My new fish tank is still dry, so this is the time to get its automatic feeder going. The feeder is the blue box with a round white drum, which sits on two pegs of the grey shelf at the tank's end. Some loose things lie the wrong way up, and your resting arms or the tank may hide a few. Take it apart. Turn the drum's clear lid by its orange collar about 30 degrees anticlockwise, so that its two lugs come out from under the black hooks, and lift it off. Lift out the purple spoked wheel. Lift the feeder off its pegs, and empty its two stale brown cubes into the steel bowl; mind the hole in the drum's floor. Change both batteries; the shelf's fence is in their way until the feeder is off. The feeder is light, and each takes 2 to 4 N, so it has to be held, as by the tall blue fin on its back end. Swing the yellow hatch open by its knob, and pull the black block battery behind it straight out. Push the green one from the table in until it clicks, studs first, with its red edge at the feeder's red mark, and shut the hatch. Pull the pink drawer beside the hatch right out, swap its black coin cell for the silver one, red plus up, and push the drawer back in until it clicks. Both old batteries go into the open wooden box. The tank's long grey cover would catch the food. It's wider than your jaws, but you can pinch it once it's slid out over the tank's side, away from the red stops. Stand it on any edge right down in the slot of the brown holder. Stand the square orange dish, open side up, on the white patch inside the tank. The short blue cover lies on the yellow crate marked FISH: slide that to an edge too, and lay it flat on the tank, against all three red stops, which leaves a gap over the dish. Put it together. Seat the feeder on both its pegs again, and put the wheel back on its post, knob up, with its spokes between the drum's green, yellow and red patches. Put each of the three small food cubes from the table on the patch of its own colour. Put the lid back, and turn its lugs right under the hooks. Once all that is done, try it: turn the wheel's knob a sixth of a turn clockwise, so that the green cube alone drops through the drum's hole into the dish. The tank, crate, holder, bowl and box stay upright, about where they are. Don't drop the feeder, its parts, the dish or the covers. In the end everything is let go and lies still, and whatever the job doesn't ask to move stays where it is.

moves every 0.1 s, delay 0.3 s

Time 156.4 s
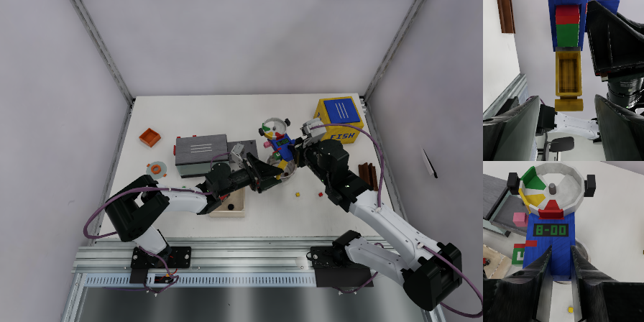C560 R536679373457524587590501544016 L527686349591500542500400500059

hold
hold
L500501500500500500460
L500501500500500500460
L500501500500500500460
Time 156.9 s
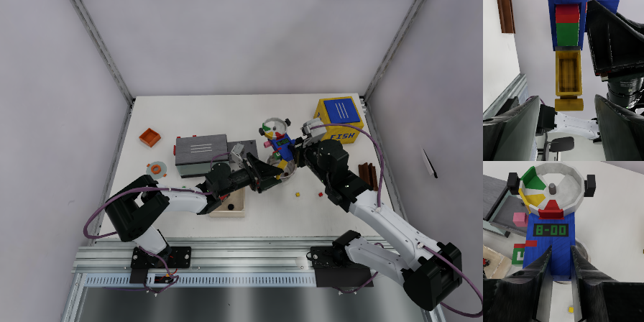C560 R536679373458524587590502543016 L527686349591500542500400500059

L500501500500500501472
L500501500500500501472
L500501500500500501472
hold
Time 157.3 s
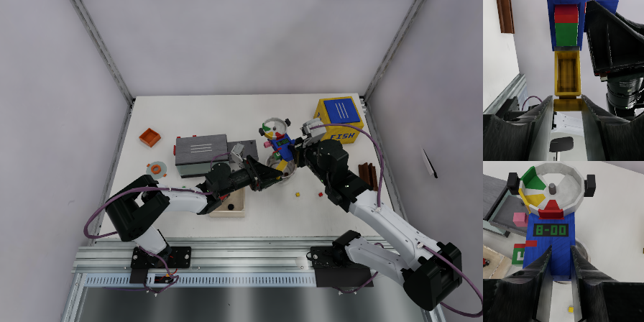C560 R536679373458525587590502543016 L527686349591499542499400501029

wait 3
L493501502
L487501504501502501490
L482501508
L478501512
L478501517
L480501520
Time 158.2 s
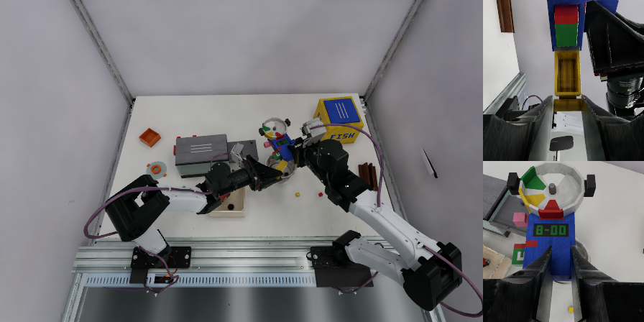C560 R536679373458525587590502543016 L526686349592499540499400501029

L484502523
L487502525
L494502527500499501490
L499502527
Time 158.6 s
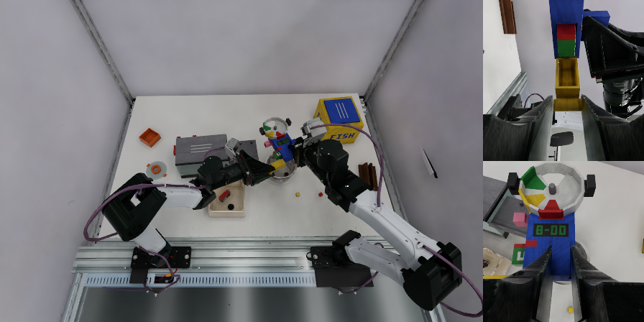C560 R536679373459524588591501542016 L521686354592499540499400500029

L503502529
L506502528
R498500498 L507502519
R498500498 L509502514500501502490
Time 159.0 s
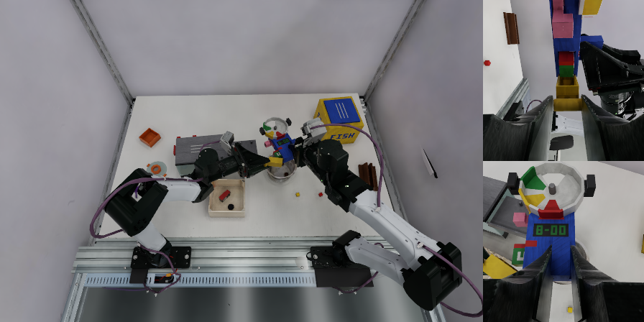C560 R536679373459524588591501542016 L518686362591499541499400500029

R498500499 L509502512
R498500499 L510502513
R498500499 L509502510
L508502507
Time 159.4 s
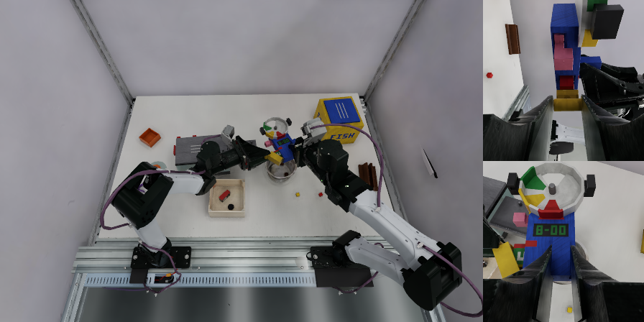C560 R536679373459524588591501542016 L519686369590499543499400500029

L508502506
L510502507
L509502505
L508502505
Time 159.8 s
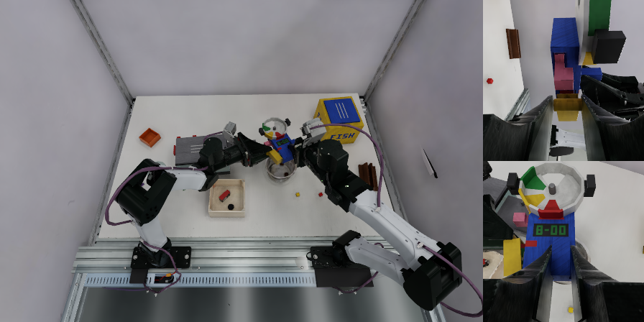C560 R536679373458524587590501543016 L520686372590499543499400500029

L508502504
L507502504
L507502503
L505502502
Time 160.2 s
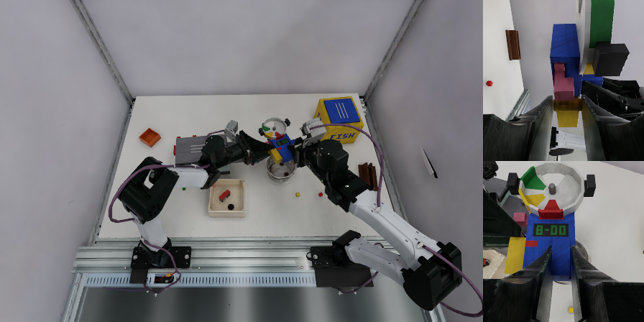C560 R536679373458524587590501543016 L522686373590500543499400500029

L505502502
L505502502
L505502502
L504502501
R498501498 L503502500
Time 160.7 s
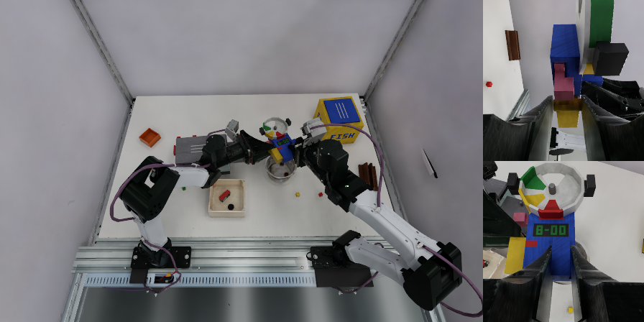C560 R536679373459524588591501542016 L522686374590499543499400500029

R497501498 L503503499
R497501498 L502503499
R497501498499497500490 L502503499
R497501497499497500490 L501503499
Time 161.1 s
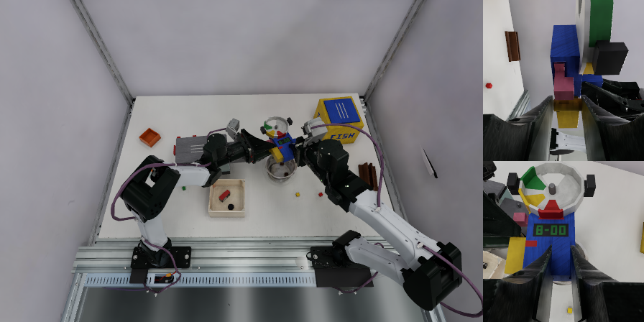C560 R537679374460524589591501541016 L523685374591499542500400500029

R496501497499497500490 L501503499
R496501497499497499490 L501503498
R496501497500497500490 L501503498
R497501498 L501503499
